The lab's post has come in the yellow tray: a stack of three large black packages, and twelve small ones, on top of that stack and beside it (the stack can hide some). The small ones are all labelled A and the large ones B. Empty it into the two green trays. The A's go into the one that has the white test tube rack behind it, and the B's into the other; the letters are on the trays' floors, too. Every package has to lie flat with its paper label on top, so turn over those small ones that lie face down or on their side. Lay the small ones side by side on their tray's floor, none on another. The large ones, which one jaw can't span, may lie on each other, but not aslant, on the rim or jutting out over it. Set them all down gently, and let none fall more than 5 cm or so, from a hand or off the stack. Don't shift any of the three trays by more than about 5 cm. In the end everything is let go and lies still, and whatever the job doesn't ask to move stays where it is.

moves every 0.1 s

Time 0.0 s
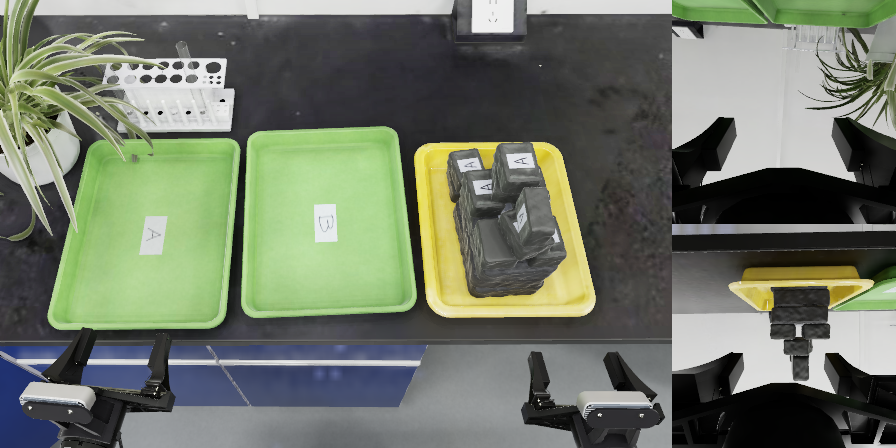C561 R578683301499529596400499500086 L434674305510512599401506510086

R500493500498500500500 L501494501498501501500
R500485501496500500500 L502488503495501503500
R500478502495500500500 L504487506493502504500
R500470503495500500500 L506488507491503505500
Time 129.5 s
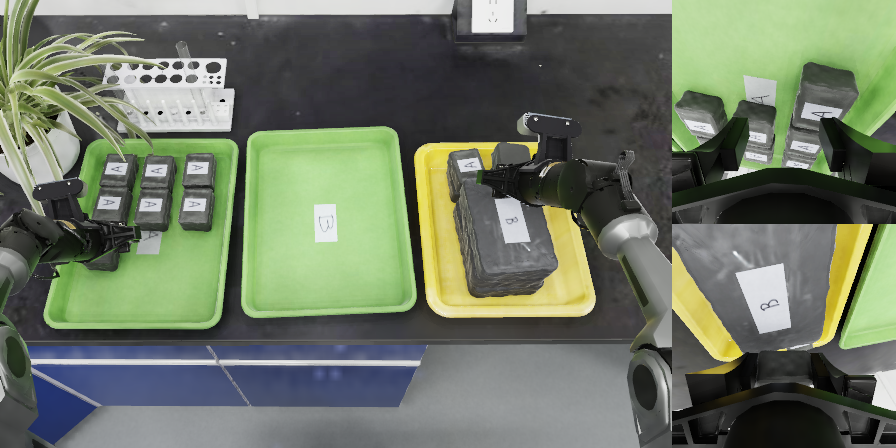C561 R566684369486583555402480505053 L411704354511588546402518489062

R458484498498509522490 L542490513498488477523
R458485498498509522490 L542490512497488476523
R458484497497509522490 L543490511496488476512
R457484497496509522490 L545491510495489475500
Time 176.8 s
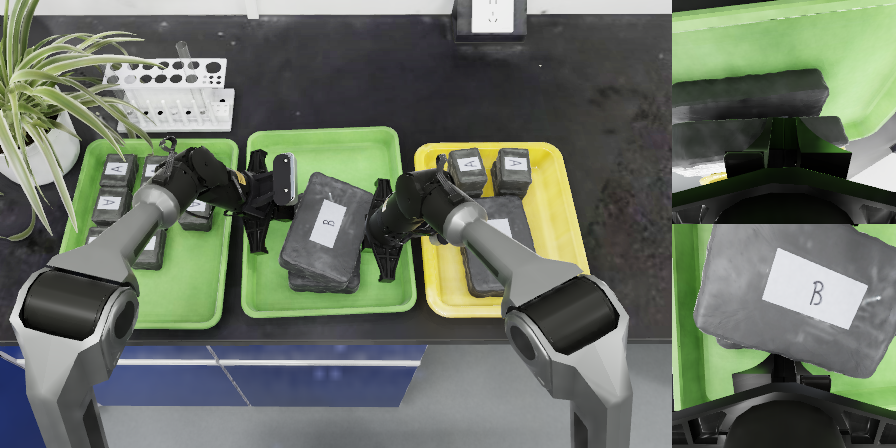C561 R513710355471595513498486599000 L481702365550584521496477597000

R493495523512500504500 L503531479487503500500
R496495523511501503500 L500531479487503501500
R499495523511501502500 L498530479488503501500
R501495523511501502500 L496529479488503501500
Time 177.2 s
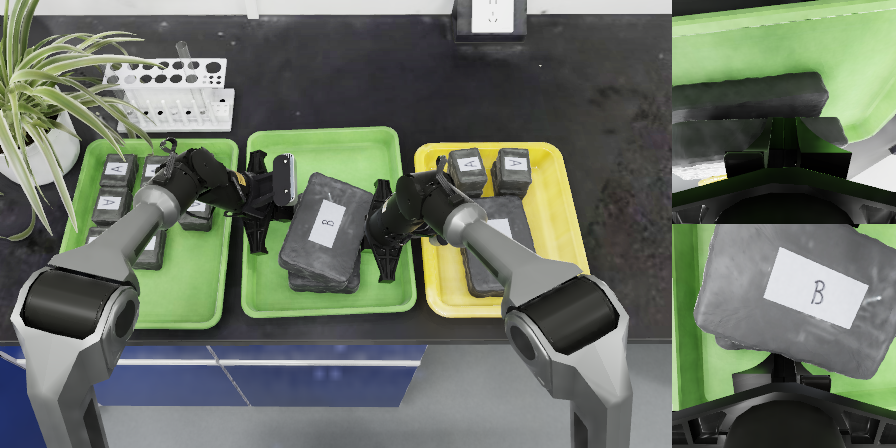C561 R513711355470595514498485599000 L481703365550584522496477597000

R504494523511501502500 L493529479488503501500
R507494523510501501500 L491528479488503501500
R509493523510501501500 L489527479488503502500
R509492523510501501500 L490526480488503502500
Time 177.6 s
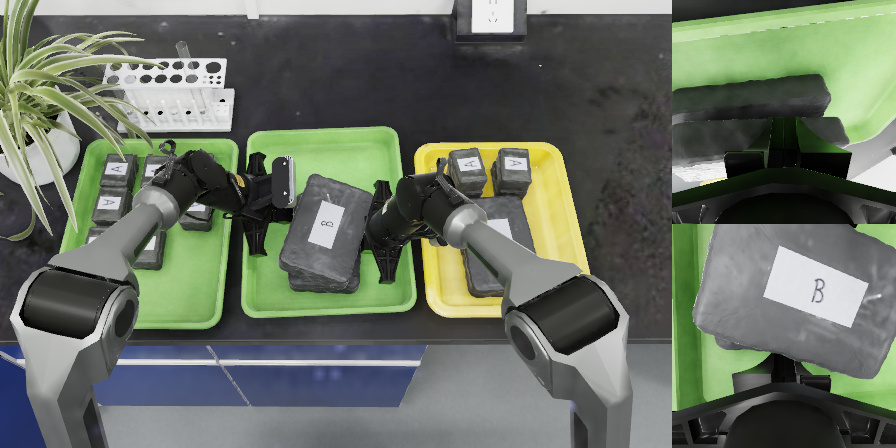C561 R513712355470594514497484599000 L480704365550584521496478597000

R509492523510501501500 L490525481488503502500
R509492523510502501500 L490525481488503502500
R509492523509502501500 L490525481488503502500
R509492523509502501500 L491525481488503502500
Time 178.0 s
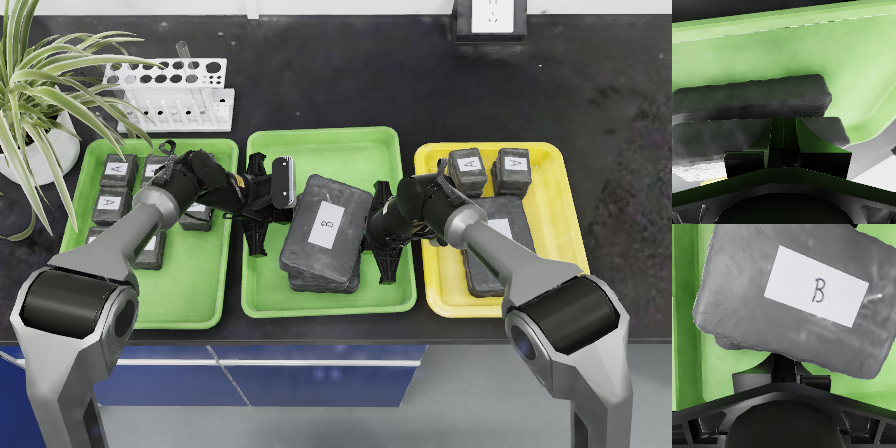C561 R513712355470594514496484599000 L480704364550584521496478598000

R508491523509502501500 L490525481488503502500
R507492521509502501500 L492522483490502501500
R506493518507502501500 L494516487493502501500
R504494512505501500500 L496508494497501501500
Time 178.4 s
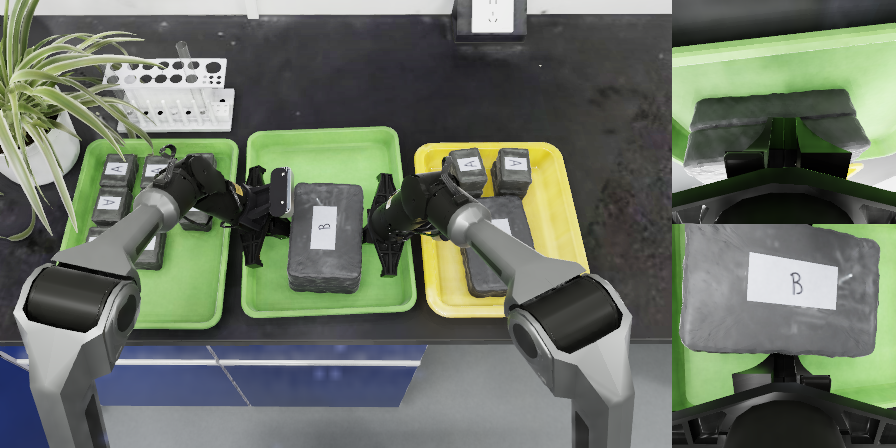C561 R514711359468593520498478598000 L479708360550586512499487599000

R503496505 L496505499
R502497503 L496503501
R502498501 L496502501
L497501501
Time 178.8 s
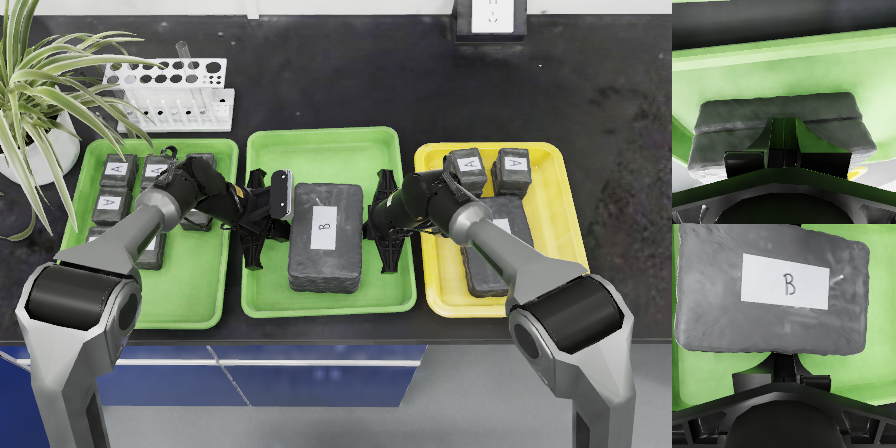C561 R514710360468592522498476597000 L479709359550586511499488599000

R502501499 L498500501
R502501499 L498500502
R501502499 L498499502
R501502499 L498499502
L499499502
L499499502
L500499502
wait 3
R502492499 L497490501
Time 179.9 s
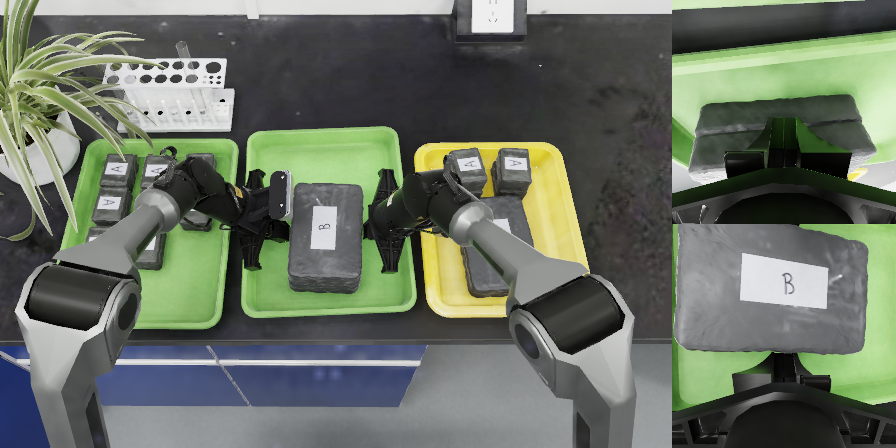C561 R514710360469592522498476597000 L479710359549586511499488599000

R504484499 L495481500
R511472500 L492466500
R517463502 L491455500
R528470505500499499500 L500458503
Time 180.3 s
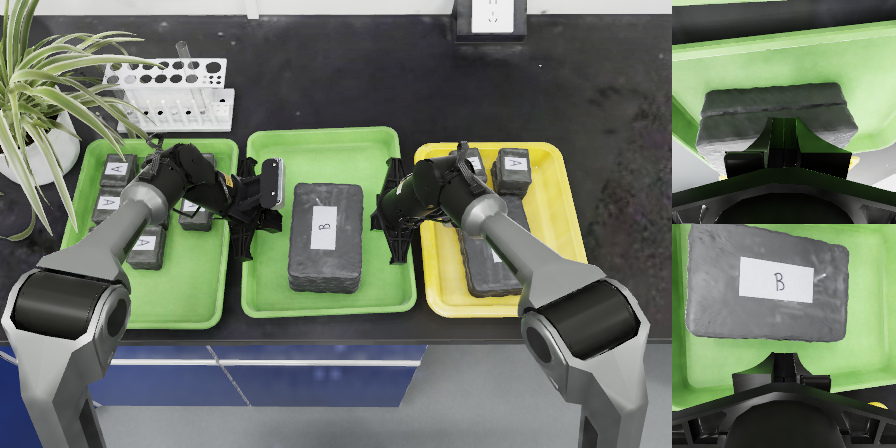C561 R518701361468592522499476597000 L476701360549586512499487599000

R535480507 L509466505500499501500
R539493508499498497500 L521479508
R540500507499497497500 L531488508500499502500
R539504506499497498500 L540496508
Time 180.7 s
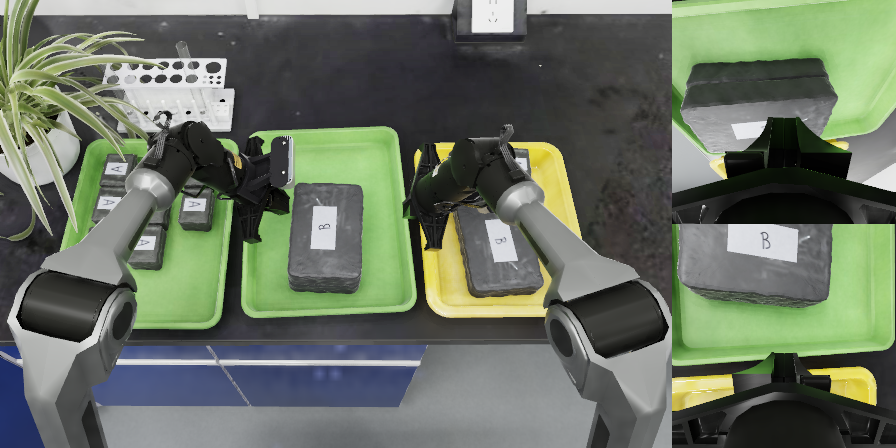C561 R531698365471593522498476597000 L481694364547587513498486599000

R539506505499497499500 L544502508500499502500
R538509502498497499500 L546503508
R537510499497497500500 L547503508502498501500
R523508497497497500500 L533500506502498500500
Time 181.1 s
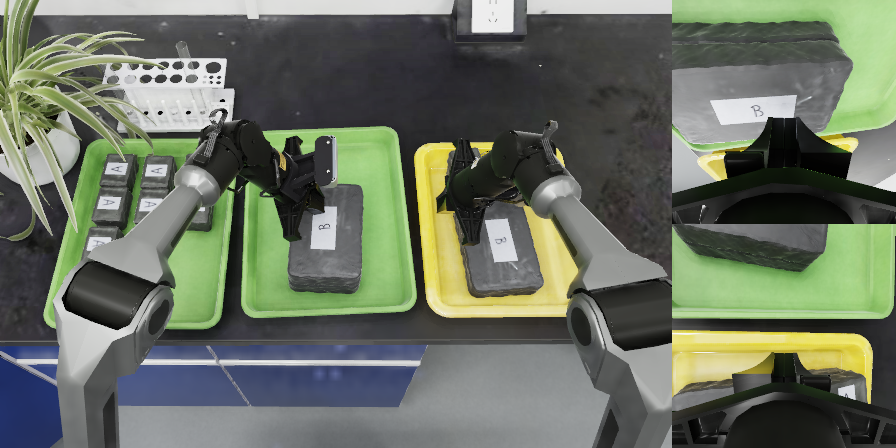C561 R545699367472593522496476597000 L495696365545589512499487599000

R522508496497497501500 L533499505503498500500
R524509495497497501500 L537497507505497499500
R519509494497498501500 L531496507505497499500
R521509494497498501500 L536496505505498499500
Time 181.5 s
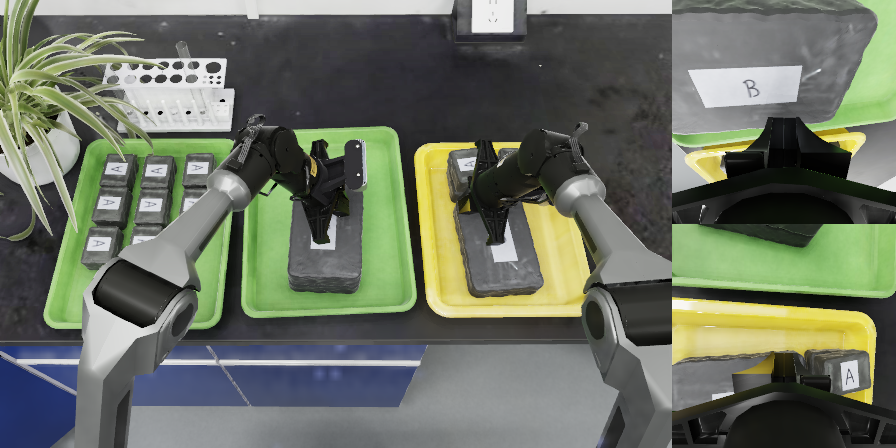C561 R553700367472594522495476597000 L503698365544589513498487599000

R523509493497498501500 L540495505505498498500
R518508493497498501500 L534494505505498498500
R521509492497498502500 L537493502506498497500
R522509491498497502500 L540493502506498497500
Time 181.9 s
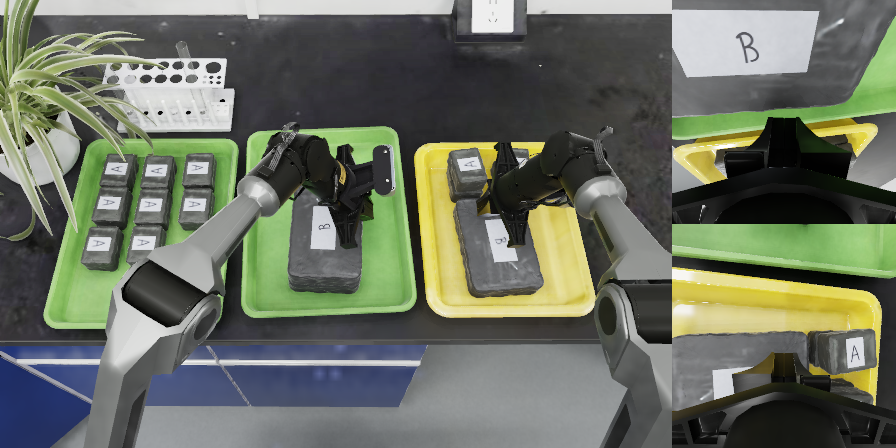C561 R562702367472594521494476597000 L515700364543589514497485599000

R518508491498497502500 L535491503507498497500
R519507491498498502500 L539491501507498497500
R521507491498498502500 L542490500507497496500
R517506492498498503500 L537489501507497496500
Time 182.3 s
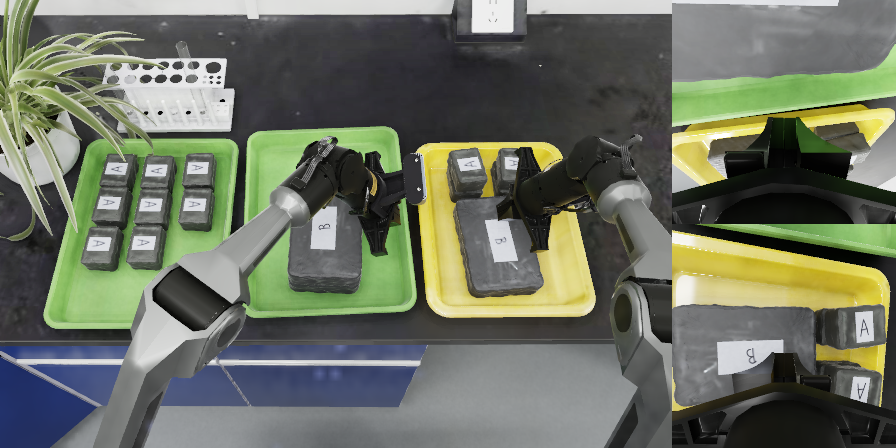C561 R570704366472594521493476597000 L526702362543589516496484599000

R518507490497498503500 L539489498507498495500
R519508489497498503500 L542489497507498494500
R515509488497498503500 L538488499507498494500
R515509488497498503500 L537490497507498494500
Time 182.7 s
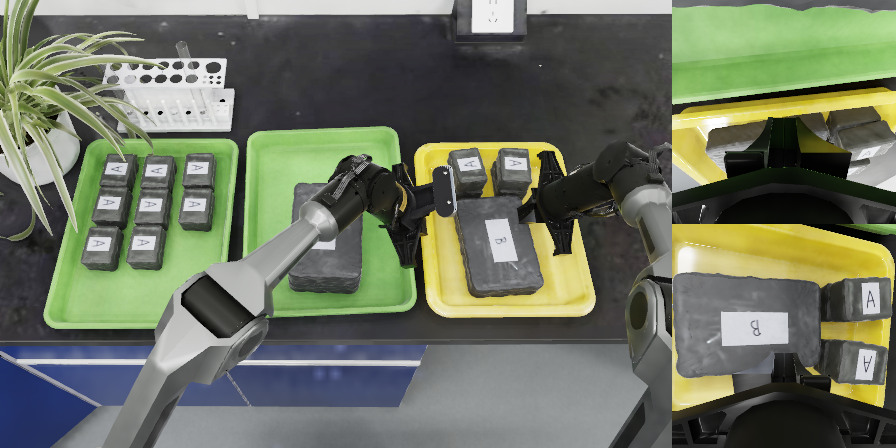C561 R578705365472593522493475597000 L536705359544588518495483598000

R513509488497497503500 L534491497508498494500
R511509489498497504500 L532490499508498494500
R508509489497498504500 L529488500508498494500
R505510489497498504500 L523488503507499494500
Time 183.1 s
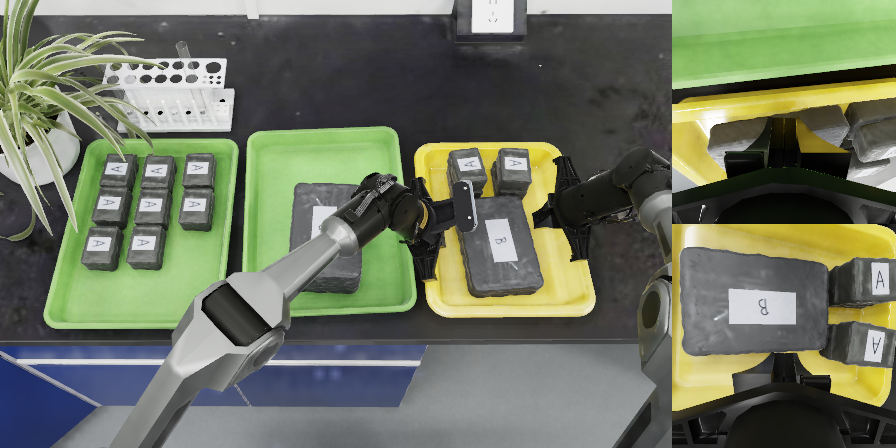C561 R585706363471593523492474596000 L544709356545587519494482598000

R503511490497498504500 L518488505507499494500
R501512490497498504500 L515488507508499494500
R500512491497499504500 L514487507508499494500
R499512492497499504500 L513488505507499495500
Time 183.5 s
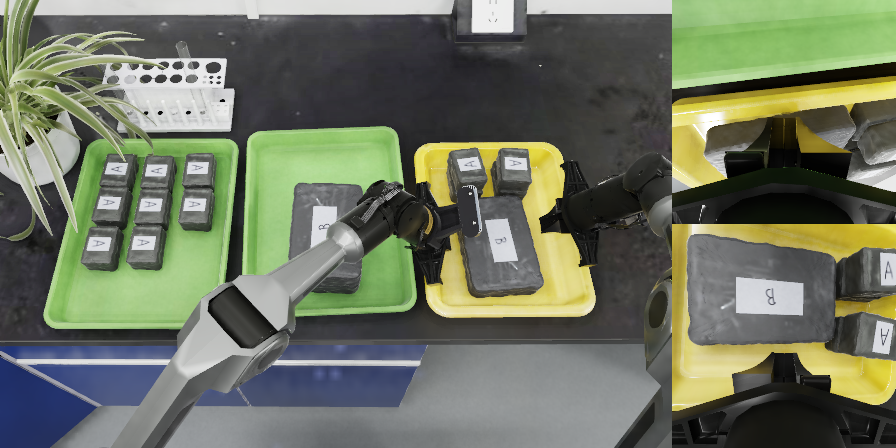C561 R587707362470593522491474596000 L546711356546586520494480598000

R498512492497499504500 L513489504506499495500
R499512493497499503500 L512490504506499495500
R498513493497499503500 L512488504506499495500
R497512494497499503500 L511485505506499495500
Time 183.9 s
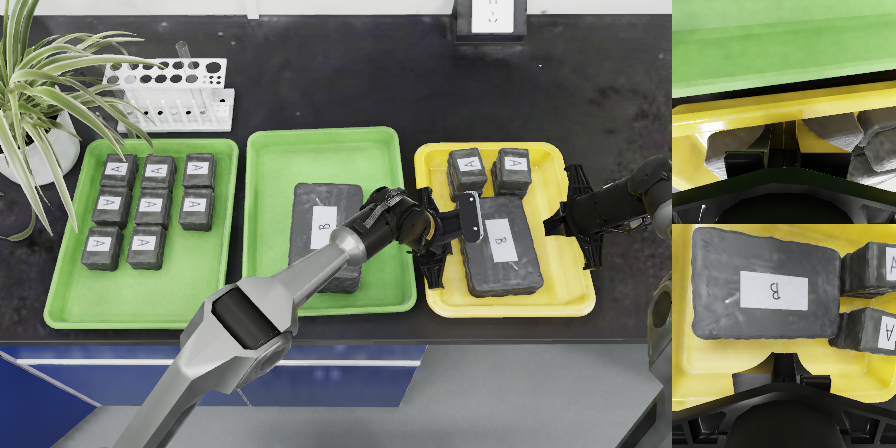C561 R589708361470593522491474596000 L547714355546586520494480598000

R495511495497499503500 L510483506506499495500
R494510495497500504500 L510481506506499495500
R493510495497500504500 L509481506506499495500
R493510495497500504500 L509481506506499496500
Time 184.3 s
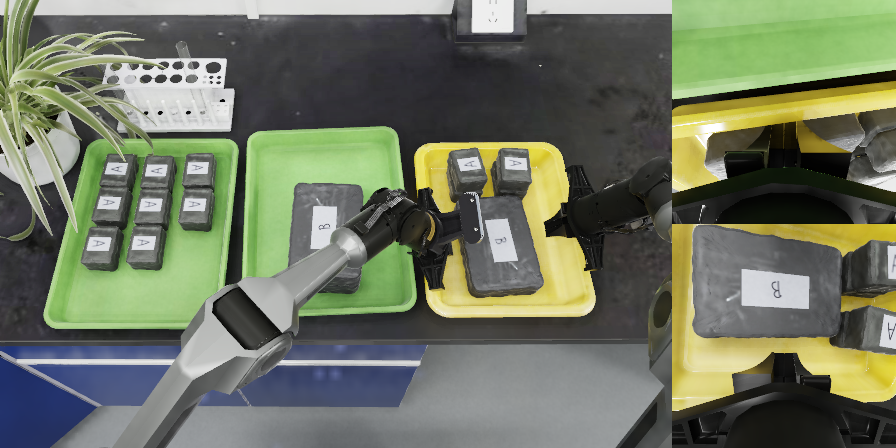C561 R589708361469593522491474596000 L547714355547586521493480598000

R493510496497500503500 L509481506506499496500
R494508496497500503500 L508482505505499496500
R496505497 L506483505504500497500
R497502498 L504486504503500497500
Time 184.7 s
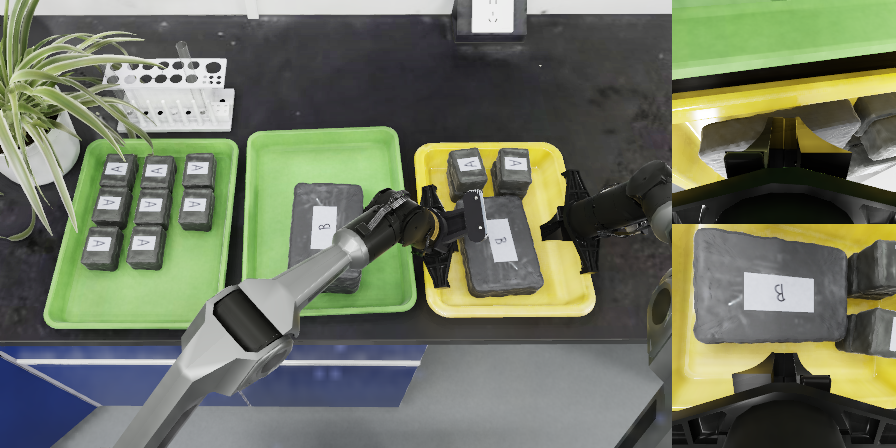C561 R588710360467592521492476597000 L549712356549584524492477597000

R498501499 L502491503
L500496502
hold
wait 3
R500508501 L499510501
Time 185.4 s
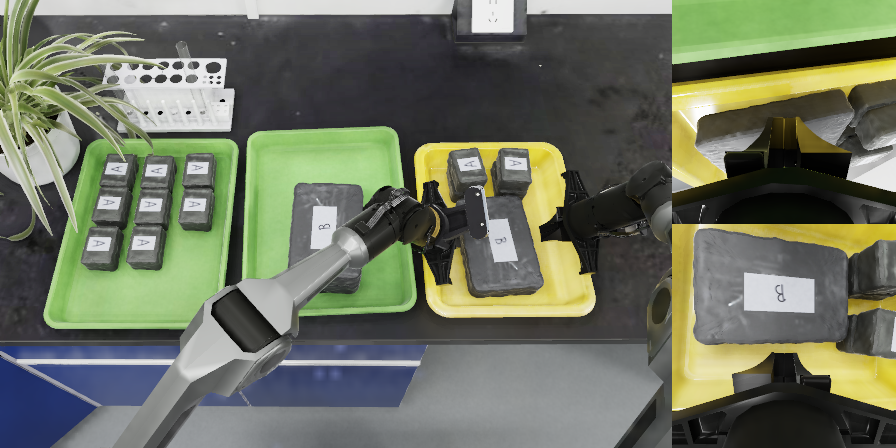C561 R588711360467592520492476597000 L550710357550583525492476597000

R500517502 L500519502
R500522502 L501525501
R499523501 L501530500
R499516501 L500525498
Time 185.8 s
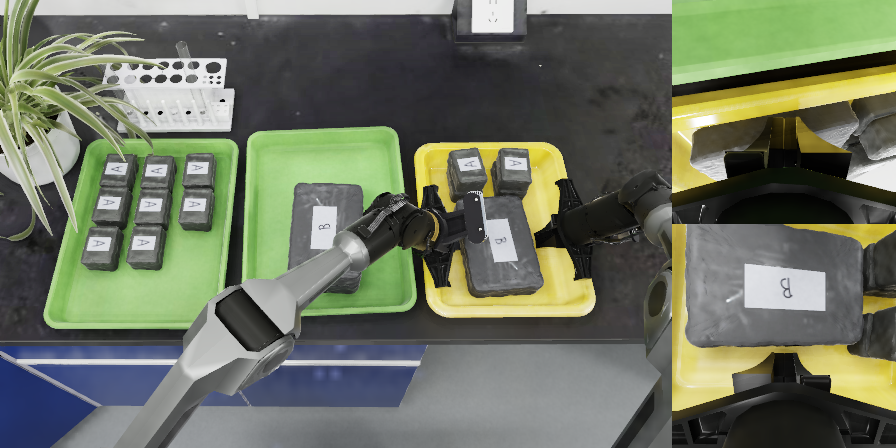C561 R587717360466592519492477597000 L550715357550582526492475596000

R498509501 L500518498
R495502501 L503510498
R492499500 L506506499
R488498499 L509504499
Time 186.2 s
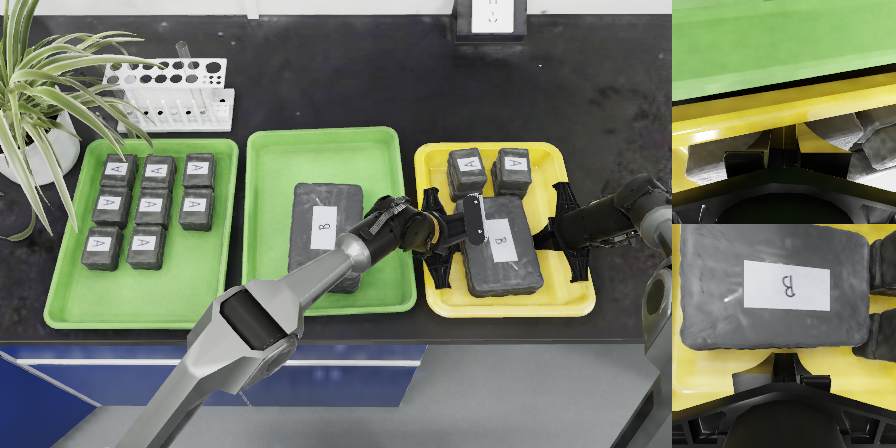C561 R587719360467592519492477597000 L551716358551582526492474596000

R485496499 L511503498
R486495500 L510504496
R485495499 L511504495
R485495499 L510504494
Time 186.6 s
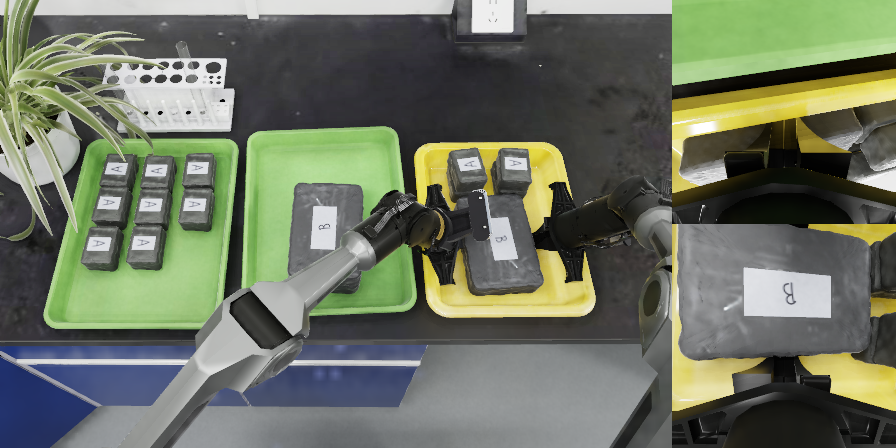C561 R586719360468592521493476597000 L552716359549583526492475596000

R486495498 L510504493
R486495498 L510503492
R487495497 L510503491
R487495497 L510503491
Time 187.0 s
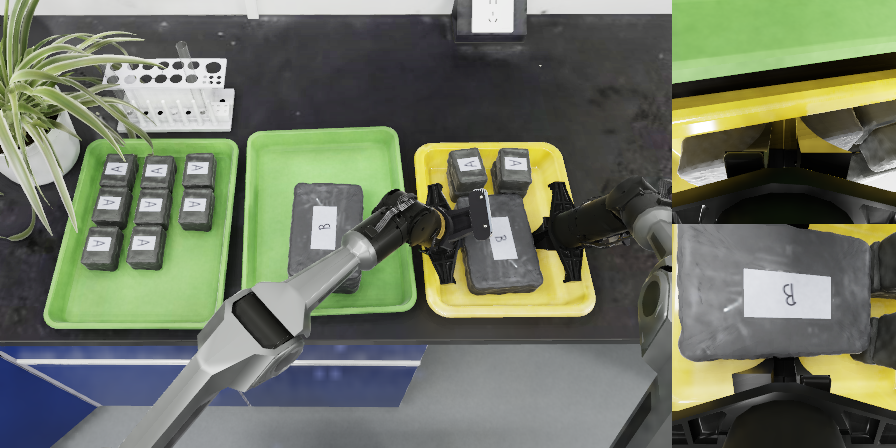C561 R585719360469593521494475597000 L552716360549583526491475596000

R487495497 L510503491
R487496497 L509503492
R488496497 L509503492
R489487493497497504500 L508490491500501497500
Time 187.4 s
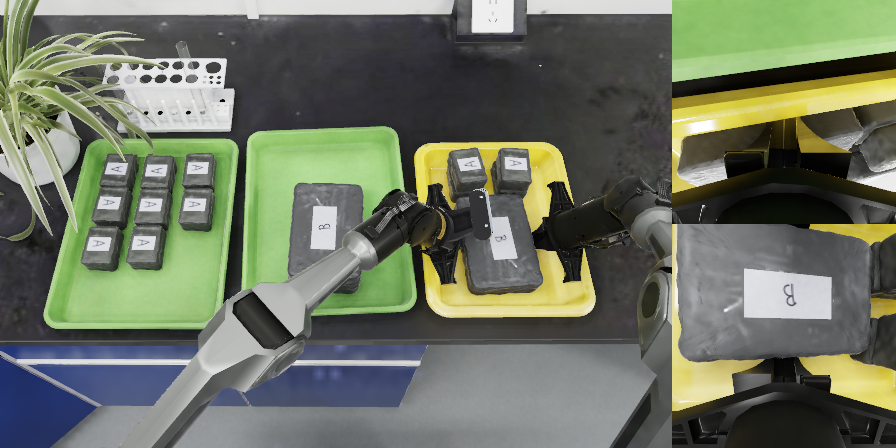C561 R585719360470593522493475597000 L552717360548584526491475596000

R490478489496496506500 L508478490501501494500
R490468488496496505500 L508469489501501494500
R492462490497497504500 L510458490501502493500
R493459493498499503500 L512447492502502491500
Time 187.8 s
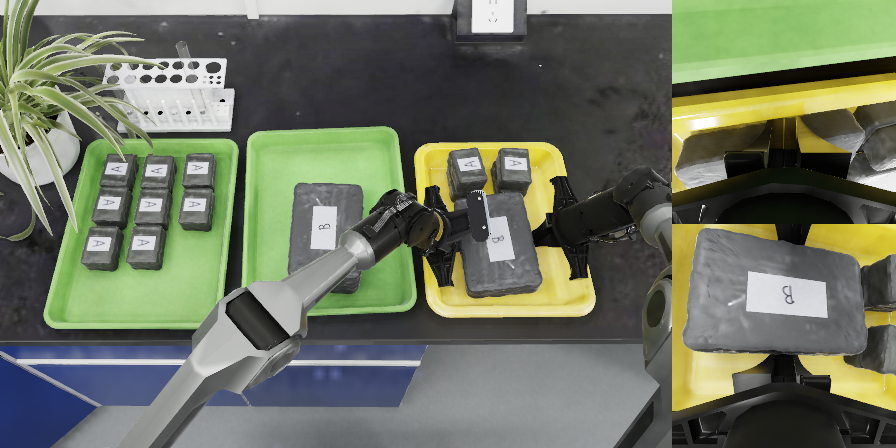C561 R584710357467593518491478597000 L551714357548584524491478597000

R494459494 L512440492502502491500
R493461495 L511439493502502491500
R492464496 L509441493502502491500
R489470497 L506446493502501491500
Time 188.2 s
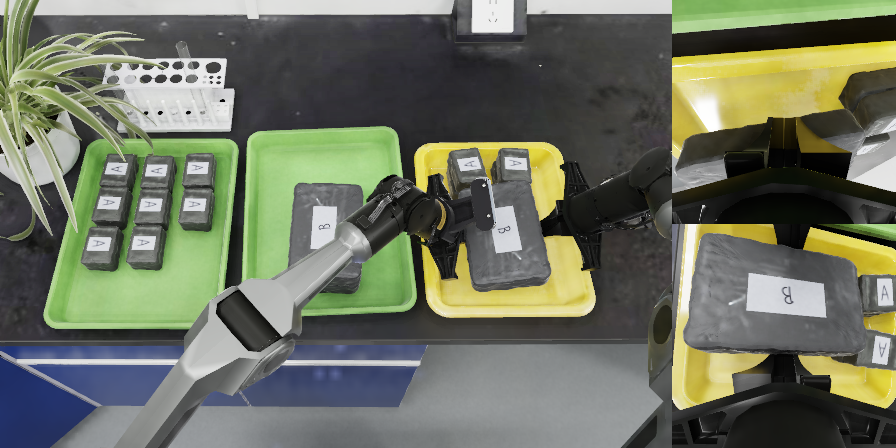C561 R583698356467593518491478597000 L551704356550584523492478597000

R487476498 L503451495502501491500
R488485500 L505461496502501491500
R490491501 L507469497502501492500
R492496501 L510474497502501493500
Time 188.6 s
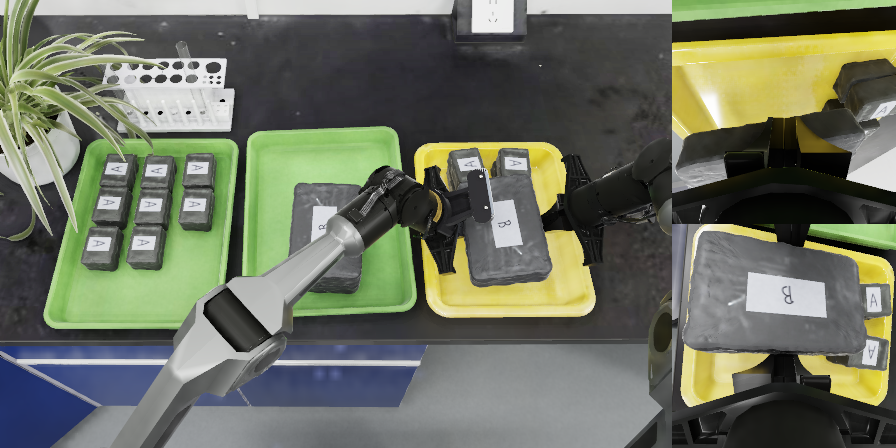C561 R582694356467593517491479597000 L549699356551583522491479597000

R493497501 L511476498503501493500
R493497501 L511476497503501493500
R493497502 L511476498503501493500
R494497501 L510478498503501493500
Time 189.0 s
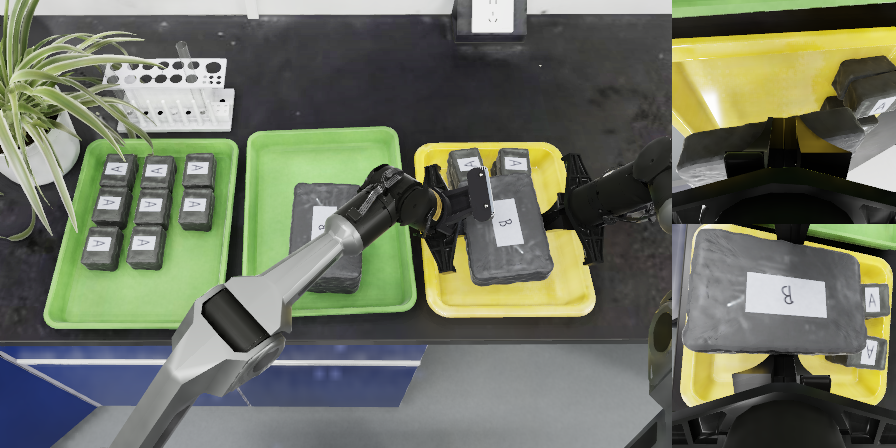C561 R582694356467593518491478597000 L549697355552582523491479597000

R494498500 L510482498502501494500
R494499500 L510486498502501495500
R494499500 L510488498502500495500
R494499500 L510488498502500495500
R493499499 L510488498502500495500
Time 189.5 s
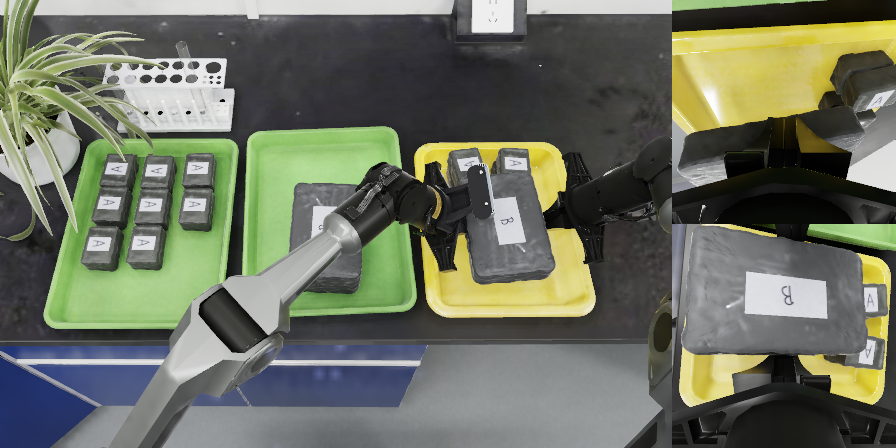C561 R582694356467593518491478597000 L549695356553582523491479597000

R493500499 L509489498502500496500
R493500499 L510489498502501496500
R494500499 L510490498501500496500
R493500499 L510490498501500496500
R493500499 L509490498501500496500
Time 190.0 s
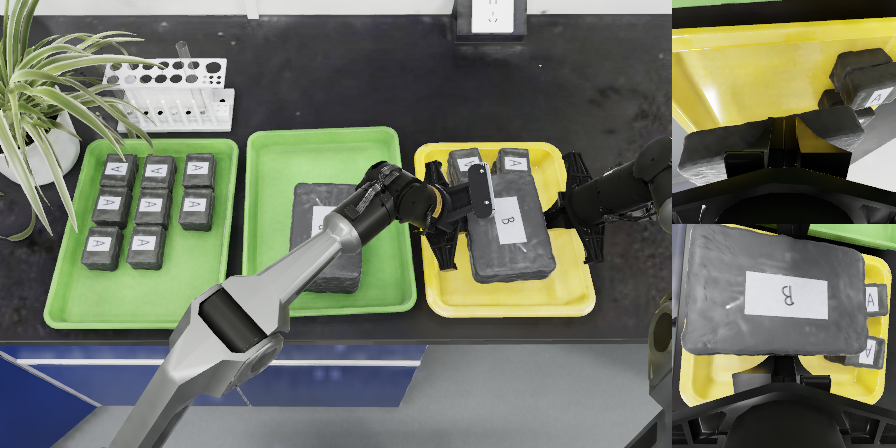C561 R582694356467593518491478597000 L549695356553581523491478597000

R493500499 L509492498501500496500
R493500499 L509492498501500496500
R493500499 L509492498501500496500
R493500499 L509492498501500496500
R493500499 L509492498501500496500
R493500499 L509492498501500496500
R493500499 L509492498501500496500
R493500499 L509492498501500496500
R493500499 L509492498501500496500
R493500499 L509492498501500496500
R487497500 L503489498501500496500
R481494500500499502500 L497486498501500495500
R476494500 L491486499501501495500
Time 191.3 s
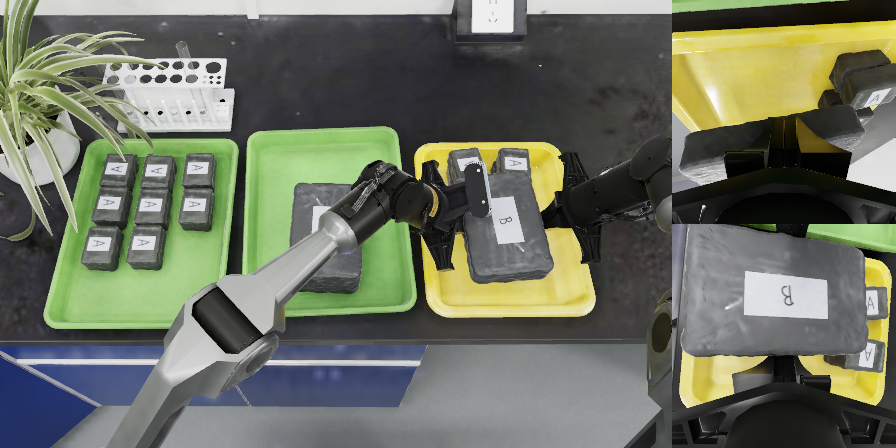C561 R580693356467593518491478597000 L547693355554581522491479597000

R474495501501500502500 L489488501501501495500
R473497501 L488491502501501495500
R473498501 L487495501501501495500
R471499502501501502500 L486497501500501496500
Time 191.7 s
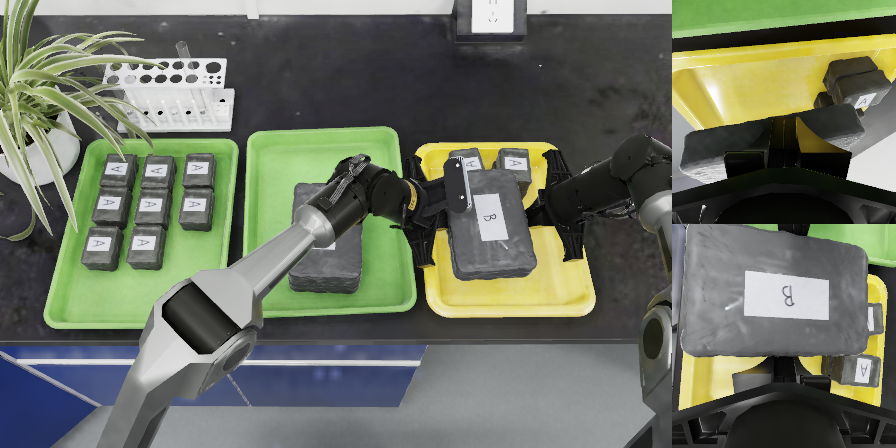C561 R573692356467593518492478597000 L541692356556580522492479597000

R470499502 L484498501500501496500
R468499503501502501500 L482498501499501496500
R466499503 L480499501499501496500
R464499504502502501500 L477501501498502496500
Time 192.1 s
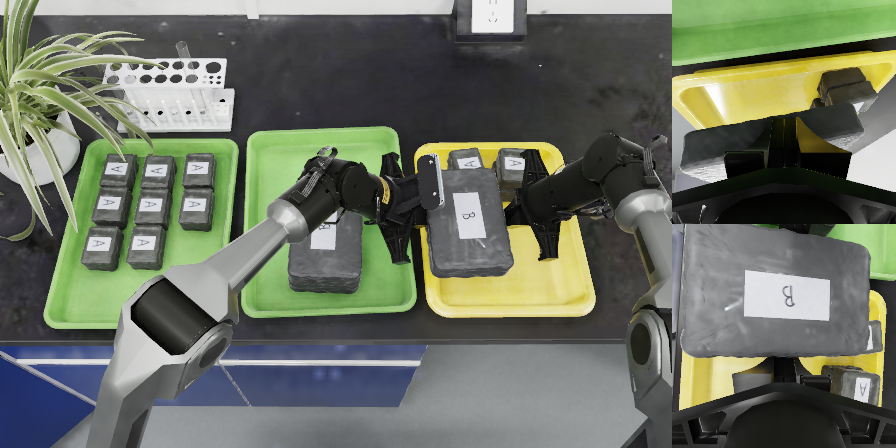C561 R566692357468593518493479597000 L534691356558579521493479598000

R462498504503502502500 L475503500497502496500
R460498505503502502500 L472504499497502497500
R458497506503502501500 L470505498496502497500
R457496506503502501500 L469506498495502498500
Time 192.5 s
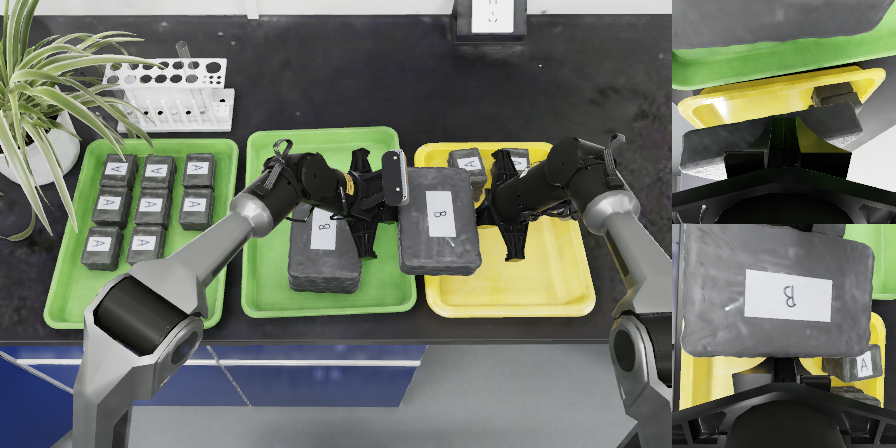C561 R554693357468593518496479598000 L521690358560578520495478598000

R456496507504501501500 L468507497494502498500
R455495509504501502500 L467508495493502499500
R454496510504501502500 L467510493492503499500
R454496511505501502500 L467511491491504499500
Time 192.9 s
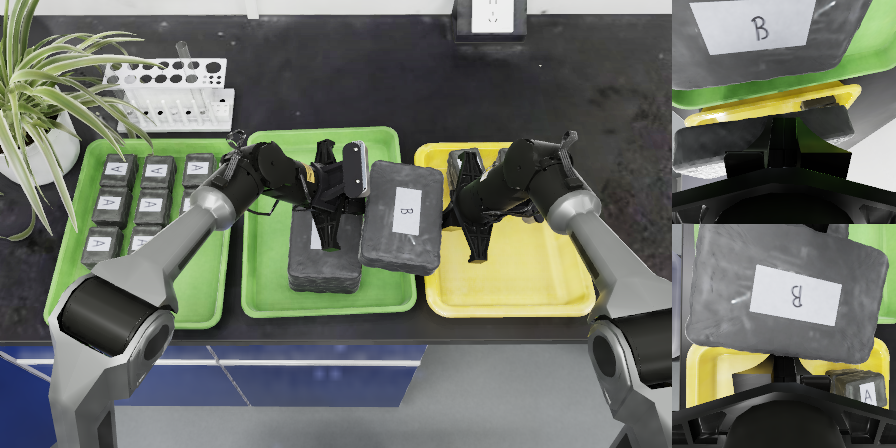C561 R543693356468593517497481598000 L510689361560577521495477597000

R454495513506501501500 L468513488490504499500
R454493515507501502500 L467515486489505499500
R454491518508502502500 L467517483487505498500
R454490519509502502500 L467518481486505498500
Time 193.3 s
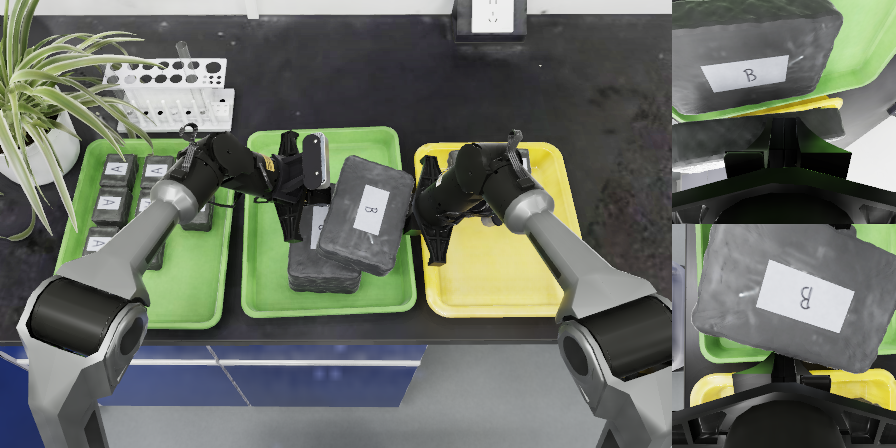C561 R529694354469594514498484599000 L497687364560577523495475597000

R455488521510502503500 L468519479485506498500
R457490521510501503500 L469523478485506498500
R460492522510501503500 L472527476484506498500
R473491522510501503500 L485526475485506497500
